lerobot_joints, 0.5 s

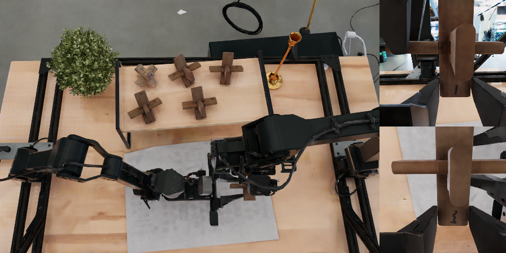R joints 7 103 96 -81 -1 -84, -31 -127 172, 0 1 -100, 0 100 1, 28. L joints -9 135 64 78 -10 3, -74 -118 127, 0 -99 11, -100 0 -2, 28. Camera -201 26 926, 35 -2 -94, -2 -100 1
{"right_j1.pos": 6.5, "right_j2.pos": 103.0, "right_j3.pos": 95.5, "right_j4.pos": -80.7, "right_j5.pos": -0.7, "right_j6.pos": -84.4, "right_grip.pos": 35, "left_j1.pos": -9.2, "left_j2.pos": 135.1, "left_j3.pos": 64.3, "left_j4.pos": 77.7, "left_j5.pos": -9.7, "left_j6.pos": 2.8, "left_grip.pos": 35}

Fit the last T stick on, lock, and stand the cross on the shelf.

{"right_j1.pos": 7.5, "right_j2.pos": 103.1, "right_j3.pos": 95.5, "right_j4.pos": -80.6, "right_j5.pos": -0.7, "right_j6.pos": -83.3, "right_grip.pos": 0, "left_j1.pos": -9.2, "left_j2.pos": 135.1, "left_j3.pos": 64.8, "left_j4.pos": 77.0, "left_j5.pos": -9.6, "left_j6.pos": 2.6, "left_grip.pos": 0}
